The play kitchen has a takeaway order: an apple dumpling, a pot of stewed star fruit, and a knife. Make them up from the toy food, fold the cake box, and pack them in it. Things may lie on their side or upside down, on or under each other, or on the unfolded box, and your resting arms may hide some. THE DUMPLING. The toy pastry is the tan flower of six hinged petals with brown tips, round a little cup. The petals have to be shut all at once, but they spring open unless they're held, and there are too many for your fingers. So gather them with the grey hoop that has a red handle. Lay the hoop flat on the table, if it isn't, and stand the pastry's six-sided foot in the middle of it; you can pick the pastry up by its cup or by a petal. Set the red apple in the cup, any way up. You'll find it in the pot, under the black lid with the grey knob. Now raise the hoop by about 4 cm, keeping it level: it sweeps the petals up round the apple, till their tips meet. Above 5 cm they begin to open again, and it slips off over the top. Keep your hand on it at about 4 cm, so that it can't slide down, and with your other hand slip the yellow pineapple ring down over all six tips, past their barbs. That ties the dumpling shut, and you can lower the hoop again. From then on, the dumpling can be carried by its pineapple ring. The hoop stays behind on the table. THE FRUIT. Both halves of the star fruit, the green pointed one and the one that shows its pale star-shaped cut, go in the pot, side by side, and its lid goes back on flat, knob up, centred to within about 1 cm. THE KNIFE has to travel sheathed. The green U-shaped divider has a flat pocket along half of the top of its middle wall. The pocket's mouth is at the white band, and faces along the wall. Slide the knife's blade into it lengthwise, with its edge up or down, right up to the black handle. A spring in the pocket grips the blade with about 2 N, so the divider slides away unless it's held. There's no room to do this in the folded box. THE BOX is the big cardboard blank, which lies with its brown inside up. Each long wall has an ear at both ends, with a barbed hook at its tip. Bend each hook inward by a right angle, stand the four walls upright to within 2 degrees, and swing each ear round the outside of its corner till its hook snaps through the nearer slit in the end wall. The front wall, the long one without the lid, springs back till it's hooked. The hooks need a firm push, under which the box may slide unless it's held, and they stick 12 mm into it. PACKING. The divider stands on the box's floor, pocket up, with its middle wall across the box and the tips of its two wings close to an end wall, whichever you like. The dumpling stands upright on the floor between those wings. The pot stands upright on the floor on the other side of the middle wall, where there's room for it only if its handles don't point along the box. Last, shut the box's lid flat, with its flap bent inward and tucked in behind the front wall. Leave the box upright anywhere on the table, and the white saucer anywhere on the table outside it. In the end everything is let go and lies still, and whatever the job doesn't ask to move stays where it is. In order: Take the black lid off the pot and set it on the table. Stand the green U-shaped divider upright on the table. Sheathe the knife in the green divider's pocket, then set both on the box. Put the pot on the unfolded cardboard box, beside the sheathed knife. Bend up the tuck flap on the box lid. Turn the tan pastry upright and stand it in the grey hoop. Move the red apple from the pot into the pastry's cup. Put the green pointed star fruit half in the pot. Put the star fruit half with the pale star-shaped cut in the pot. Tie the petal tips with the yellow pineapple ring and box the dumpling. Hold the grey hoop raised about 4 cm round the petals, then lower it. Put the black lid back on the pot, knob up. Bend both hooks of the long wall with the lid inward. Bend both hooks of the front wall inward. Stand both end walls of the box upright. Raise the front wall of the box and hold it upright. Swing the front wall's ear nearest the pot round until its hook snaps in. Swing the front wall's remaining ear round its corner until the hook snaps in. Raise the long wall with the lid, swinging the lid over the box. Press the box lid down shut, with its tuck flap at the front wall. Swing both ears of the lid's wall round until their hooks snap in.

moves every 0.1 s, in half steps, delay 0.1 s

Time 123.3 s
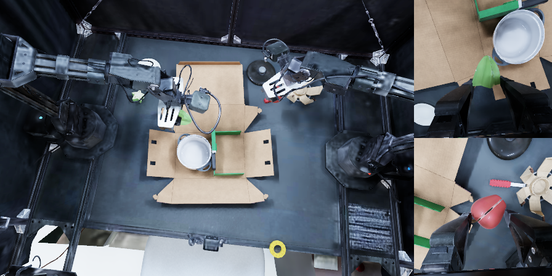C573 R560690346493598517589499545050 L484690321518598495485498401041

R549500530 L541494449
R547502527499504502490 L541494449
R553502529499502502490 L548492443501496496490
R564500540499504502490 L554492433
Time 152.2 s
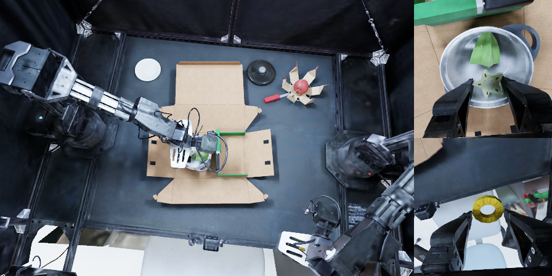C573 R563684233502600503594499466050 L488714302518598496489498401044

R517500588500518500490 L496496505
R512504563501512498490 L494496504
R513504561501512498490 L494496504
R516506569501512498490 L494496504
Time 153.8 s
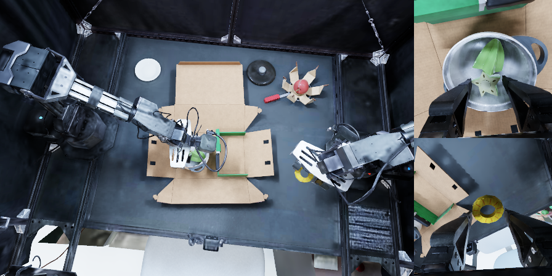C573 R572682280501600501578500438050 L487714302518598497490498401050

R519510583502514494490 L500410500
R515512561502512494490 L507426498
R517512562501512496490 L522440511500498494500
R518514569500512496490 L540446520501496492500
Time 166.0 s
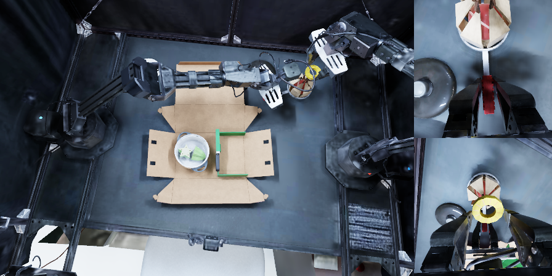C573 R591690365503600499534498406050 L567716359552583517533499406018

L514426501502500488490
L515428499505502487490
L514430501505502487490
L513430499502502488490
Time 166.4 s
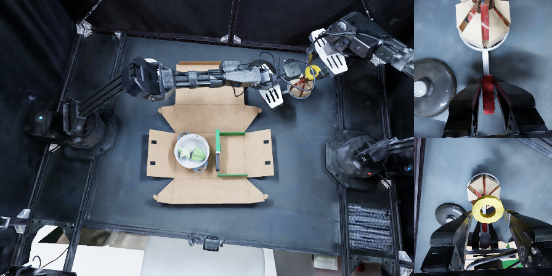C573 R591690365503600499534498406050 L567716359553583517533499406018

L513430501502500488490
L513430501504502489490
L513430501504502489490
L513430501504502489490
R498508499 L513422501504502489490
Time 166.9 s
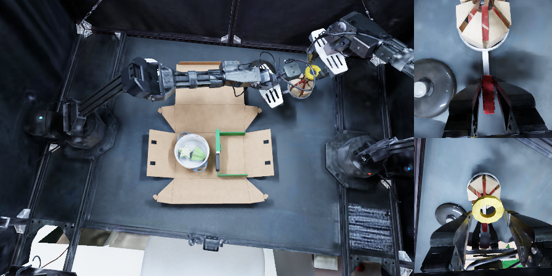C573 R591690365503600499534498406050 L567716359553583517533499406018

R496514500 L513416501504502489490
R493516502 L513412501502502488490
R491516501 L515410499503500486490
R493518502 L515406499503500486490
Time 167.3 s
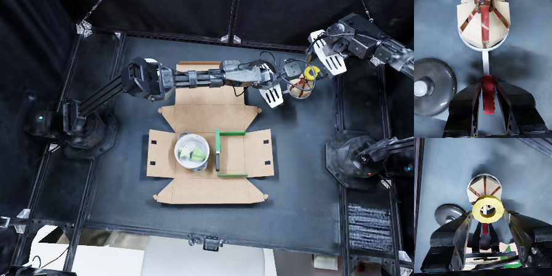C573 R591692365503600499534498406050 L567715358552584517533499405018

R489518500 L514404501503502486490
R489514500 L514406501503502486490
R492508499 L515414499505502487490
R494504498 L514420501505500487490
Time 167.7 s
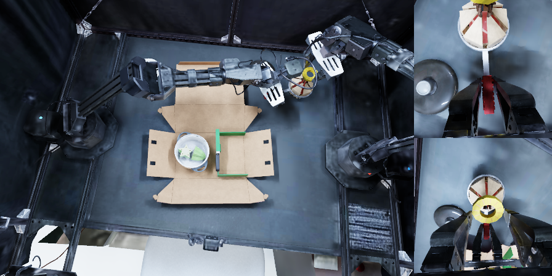C573 R590695366503600499534498406050 L567712358552584517533499405018

R494502498 L513424501505500487490
R496502499 L513424501503500486490
R496502499 L513424501503502486490
R496502499 L513428501502502488490
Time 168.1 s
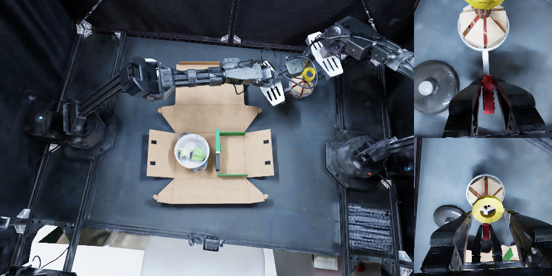C573 R590695366503600499534498406050 L567711359552583518533499406018

R494502498 L513430501502500488490
R494502498 L511430500504502489490
R496502499 L513430501504502489490
R496502499 L513430499502502488490
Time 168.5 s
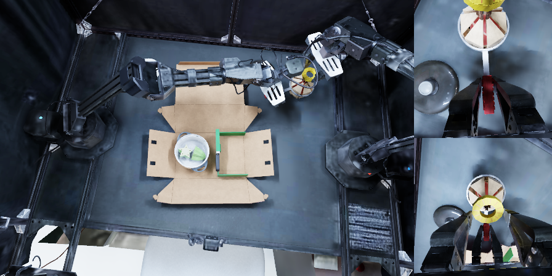C573 R590695366503600499534498406050 L567711359552583517533499406018

R494502498 L513430499502502488490
R494500498 L513432501504502489490
R496502499 L513434501505500487490
R496500499 L511436500504502489490
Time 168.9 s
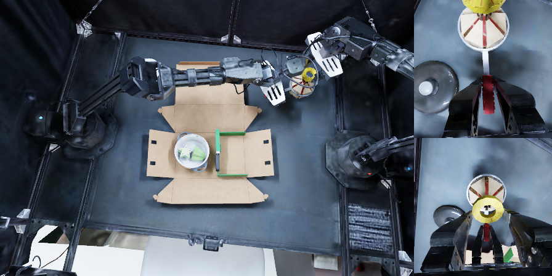C573 R590695366503600499534498406050 L568710359553583517533499405018

L511436500504502489490
L511436500502500488490
L509434499502500488490
L509436499502502490490
L510436497504502491490
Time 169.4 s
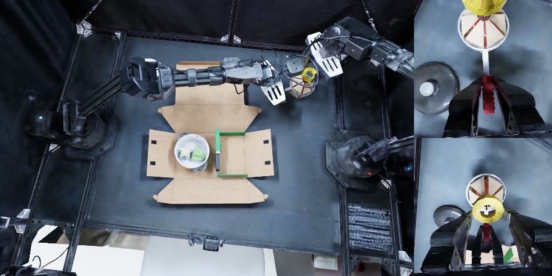C573 R590695366503600499534498406050 L568710359553583517533499406018

L510436497504502489490
L511432500504502489490
L510432502504500489490
L511434498502500488490
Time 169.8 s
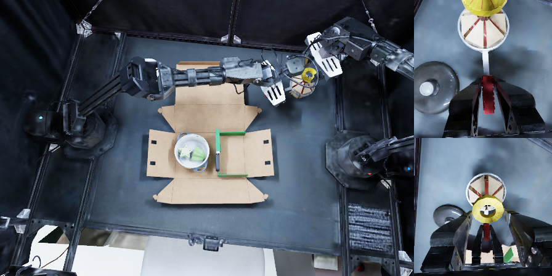C573 R590695365503600499534498406050 L568710359553583517533499405018

L511436500502502488490
L511436500502502488490
L509436499502500488490
L508436501504500491490
L509434499504502491490
L509436499504502491490
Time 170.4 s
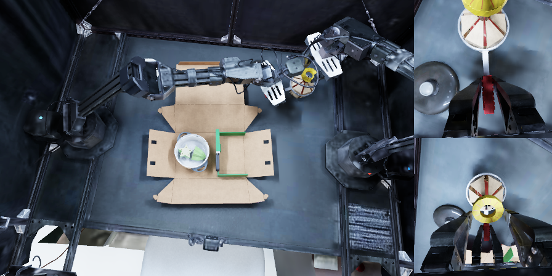C573 R590695365503600499534498406050 L568710359553583517533499406018

L511438500504500489490
L511432498502502488490
L511434500502502488490
L511436500502500488490
L513432501504502489490
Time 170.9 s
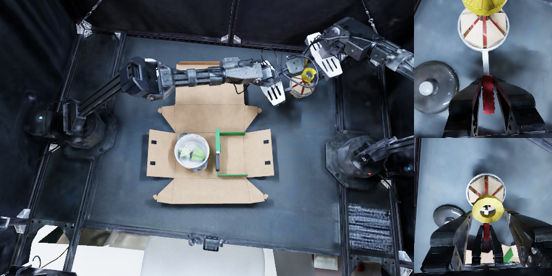C573 R590695365503600499534498406050 L568710359553583517533499406018

L511432500504502489490
R500504500 L511440500504500489490
R500510500 L510448502504500489490
R500514500 L511450498504502489490
R500514500 L509452499502502490490
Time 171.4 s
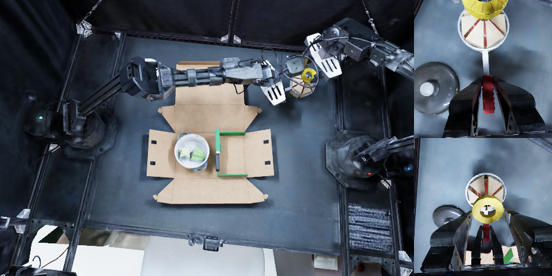C573 R590696365503600499534498406050 L568710359553583518533499405018

R500516500 L507448498502502490490
R500514500 L507448498502500490490
R500516500 L506448500503500493490
R498516499 L508444501504502491490
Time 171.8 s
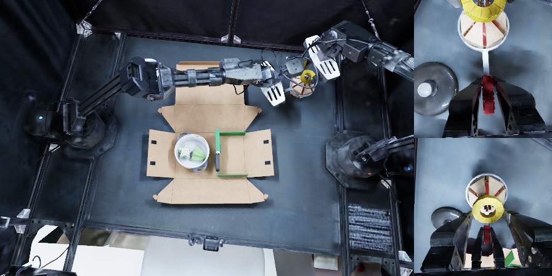C573 R590699365503600499534498406050 L568711359554583517533499405018

R498514499 L508442501504502491490
R500512500 L508442501504500491490
R500514500 L508442501504500491490
R500512500 L510442497504502491490
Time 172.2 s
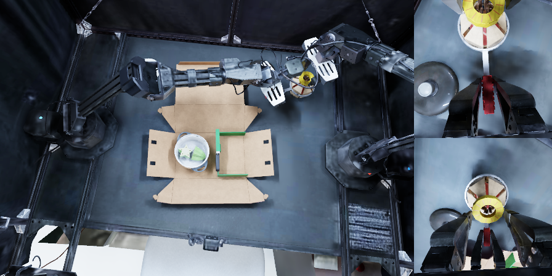C573 R590701365503600499534498406050 L568711359554583518533499405018

R500516500 L509444499502502490490
R502514501 L508442501502500490490
R500514500 L509442499504500491490
R500508500 L508442501504500491490
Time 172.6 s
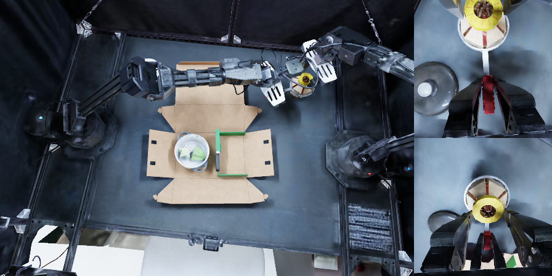C573 R590704365503600499534498406050 L568711359554583518533499405018

R501504498 L509442499504502491490
L509442499502502490490
L509442499502502490490
L508442501504500491490
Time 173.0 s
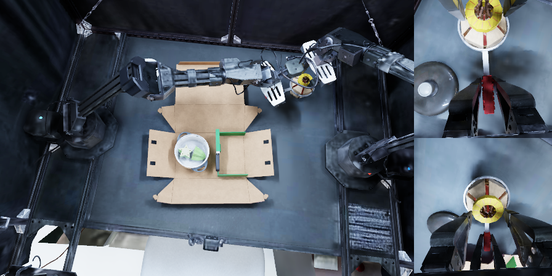C573 R590704365503600499534498406050 L568711359554583517533499405018

L508442501504500491490
L509442499504502491490
L509442499502502490490
L510442497502502490490
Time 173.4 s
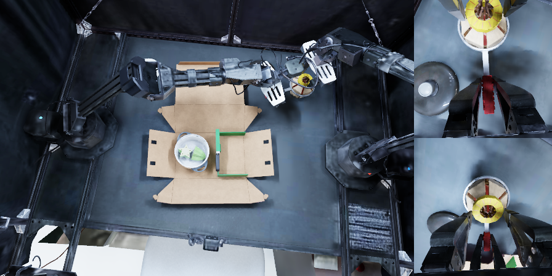C573 R590704365503600499534498406050 L568711359554583517533499405018

L508444501504500491490
L509442499504502491490
L508444501504502491490
L508442501504500491490
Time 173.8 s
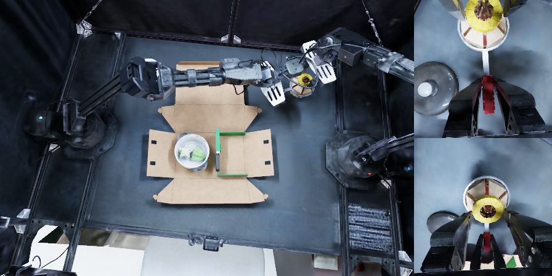C573 R590704365503600499534498406050 L568711359554583518533499405018

L508444501504500491490
L509440499504502491490
L509444499502500490490
L509444499502500490490
L507444498502500490490
L509444499502500490490
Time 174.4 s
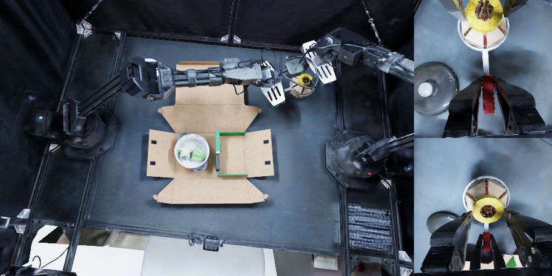C573 R590704365503600499534498406050 L568711359554582518533499405018

L507446498503502493490
L508444497503502493490
L509442499502502490490
L511440500502502488490
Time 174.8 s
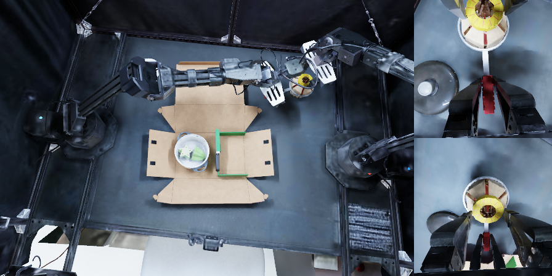C573 R590704365503600499534498406050 L568712359553583518533499406018

L511440500504500491490
L510440502504500491490
L510442502504502491490
L511440500502502488490
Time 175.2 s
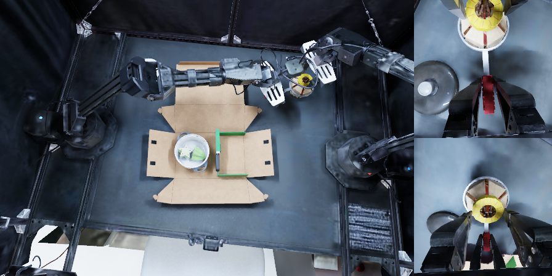C573 R590704365503600499534498406050 L568712359553583518533499406018

L511440500502502488490
L510442502504500491490
L509440499504500491490
L508440501504502491490
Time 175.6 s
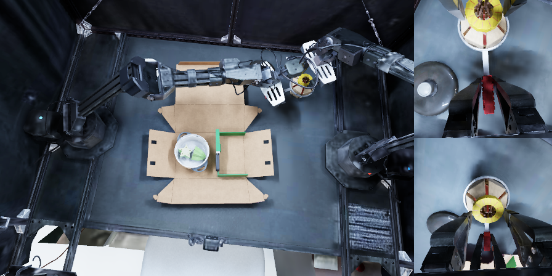C573 R590704365503600499534498406050 L568712359553583518533499405018

L511440500502502490490
L511440500502500490490
L510440502504500489490
L510440502504502491490
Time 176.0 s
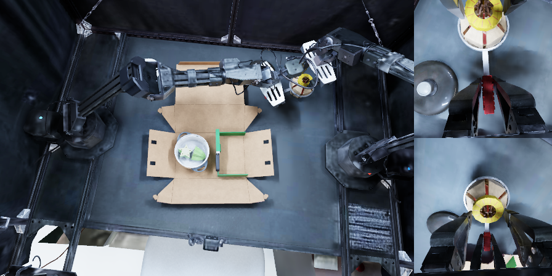C573 R590704365503600499534498406050 L568712358553583517533499405018

L511438500504502491490
L511440500502500490490
L511440498502502488490
L513440501502502488490
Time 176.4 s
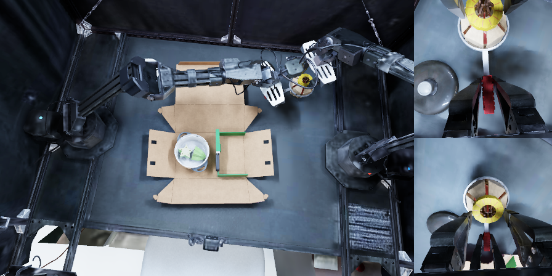C573 R590704365503600499534498406050 L568712358553583517533499405018

L510440502504500489490
L510442502504500491490
L508442501504502491490
L509442499504502491490
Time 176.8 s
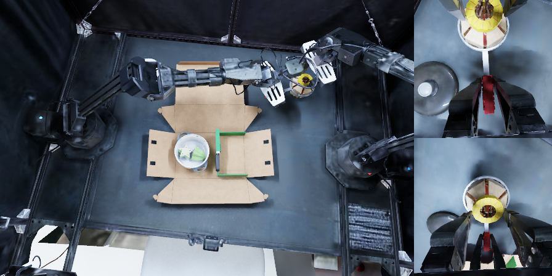C573 R590704365503600499534498406050 L568711359553583518533499405018

L509442499502500490490
L511472500502500490490
L511502500504502491490
L508528501503502493490
L506530500502500494490
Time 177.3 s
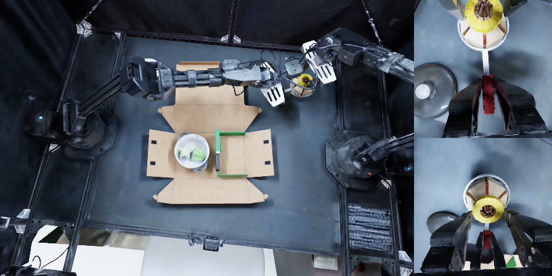C573 R590704365503600499534498406050 L569714359555581518532499405018

L506526500
L509520499
L507504498
L504490500
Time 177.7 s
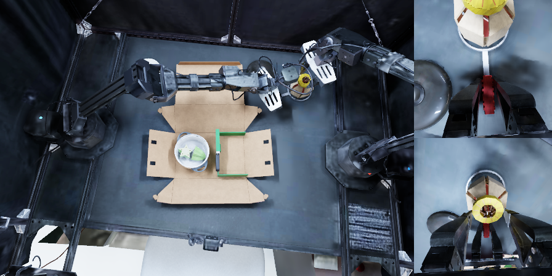C573 R590704365503600499534498406050 L569722359556581518533499405018

L503490499501502498518
L502490501501502498518
L500492500501500498515
L497492503
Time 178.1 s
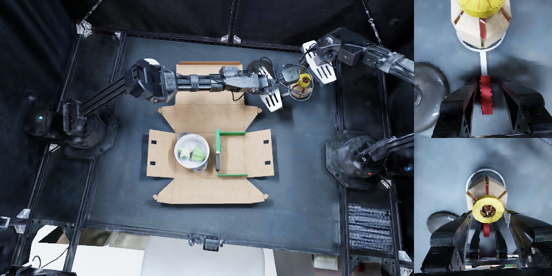C573 R590704365503600499534498406050 L570721358557580518532498405034

L496494505
L496492505
L498490506
L496492505
L496490505
L492464503
L489434502
L487406501
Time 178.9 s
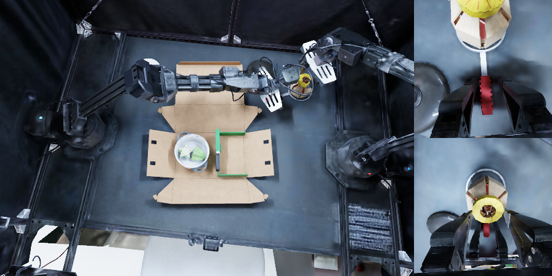C573 R590704365503600499534498406050 L569721358556581518532499405034

L489382500
R500456500 L469360492503502493500
R500414500499496502490 L446350483504502491500
R496398505501478503490 L432346476504502491500
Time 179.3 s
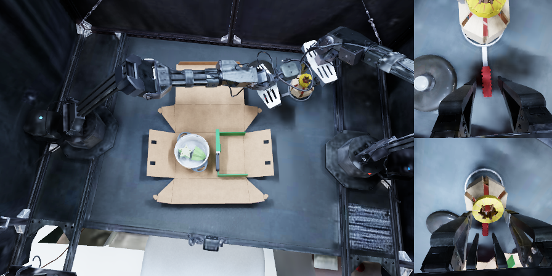C573 R590701364504600498534497406050 L564712357553583518533499406034

R495404509503464503490 L427350474504502491500
R492430503504462501490 L427374474503502493500
R488446498504468501490 L428394474501502496500
R483458493504470501490 L431412480
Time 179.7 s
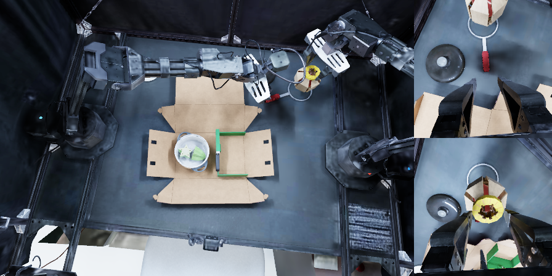C573 R590688364503600498551496414050 L551694354554582518532499405034

R472470485504468501490 L428432481499504502500
R466478478504466501490 L421446482499508504500
R464484475504466501490 L417462483499508508500
R463486475506466502490 L416468485499508508500
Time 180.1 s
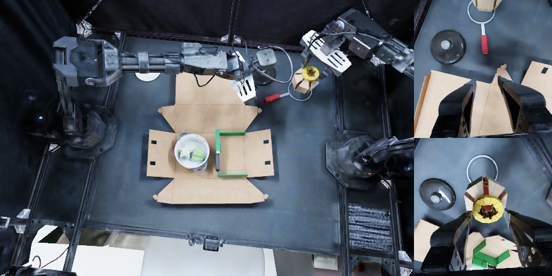C573 R585685359503600498568496426050 L536689350549586515529500404034

R463488473506468502490 L412476489498508510500
R462492470504468501490 L413478492498508510500
R475494482502478501490 L442478501500504504500
R476496480502478501490 L441482498500504506465
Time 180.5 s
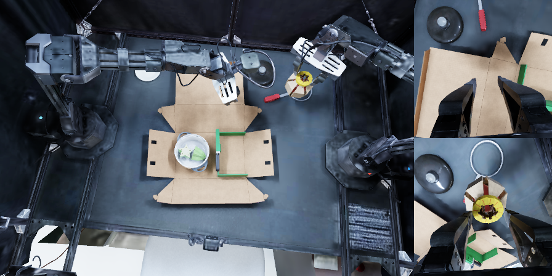C573 R579684355503600499578497438050 L524689347544589511525500403034

R473496477502474501490 L429486496499506508465
R465496469502468501490 L417486493498508510478
R474496479502478501490 L442484499500504506500
R476496480502478501490 L442486499500504506500
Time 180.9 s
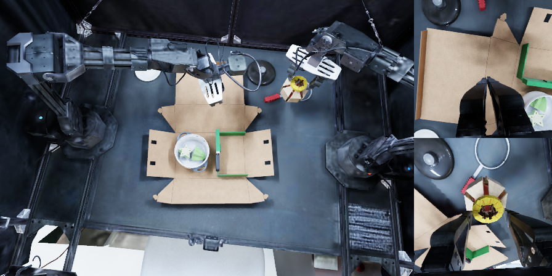C573 R575684350503600499586497449050 L513689346537592509521501402000

R473496477502474501490 L431490497498506510500
R463496468502468501490 L415492493498506512500
R472494478504476501490 L441492497500504506500
R471494480504478501490 L441492497499504508500
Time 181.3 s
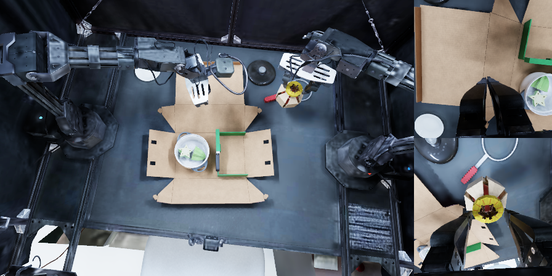C573 R571684345503600500593497462050 L502690345531595506518501402000

R467494479502474501490 L429496494498506510500
R460494471501468503490 L415496493499508513500
R469496481501478503490 L441494497499504508500
R468496483502478501490 L441496497499504508500
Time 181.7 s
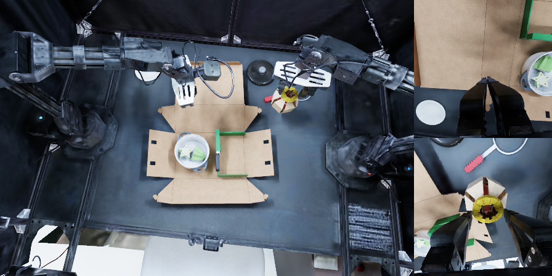C573 R567684340503600500597497476050 L491690343524597505514501401000

R465496480504474501490 L429500494498506510500
R457496473501468503490 L415502493499508514500
R467496481501476503490 L442500495498504510500
R468498483502478501490 L440502494498504510500
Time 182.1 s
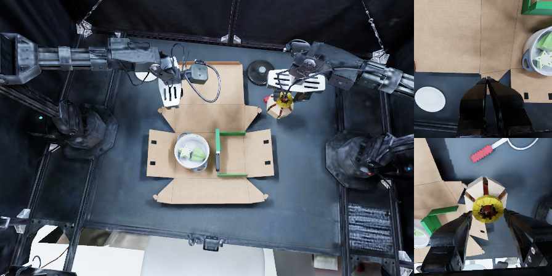C573 R562684335502600500600498492050 L478691342517599503510501401000

R463496479502474501490 L429502494498506512500
R456496470501468503490 L415504493497508514500
R467496479501476503490 L442502495498504510500
R466496478501476503490 L442514495498504510500
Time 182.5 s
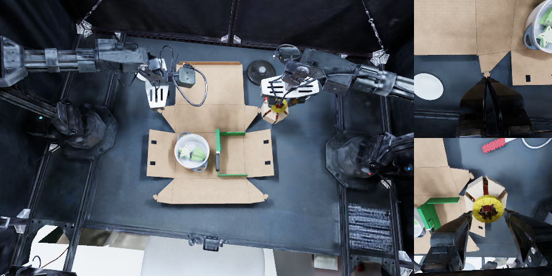C573 R558684331502600501600498504050 L468692340510599501506500400000

R460496476501472503490 L435528492498506512500
R458496471502470501490 L428532493498506512500
R452496464502464501490 L448550497499504508500
R449494461501460503490 L467568498
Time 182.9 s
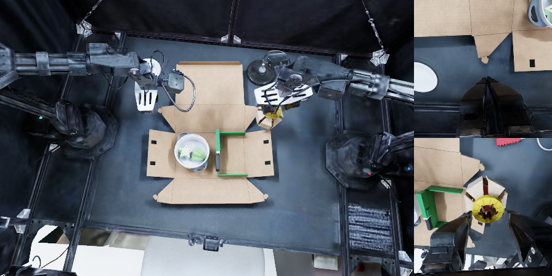C573 R553684326502600501598498520050 L458697339504600499503499400000

R458496469501470503490 L483558500500500504500
R457494468501470503490 L489562500
R452496464501464503490 L493574502
R458496469501468503490 L493562502
